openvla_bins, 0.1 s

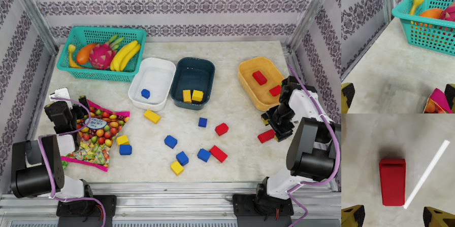R 381 63 975, 0 51 86, 40 79 -47, 57. L -398 -45 1003, -31 -58 75, 94 -27 19, 93. Camera 953, -1 -49 -87

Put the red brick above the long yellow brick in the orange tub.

128 128 134 131 128 127 159 128 128 128 128 128 128 255
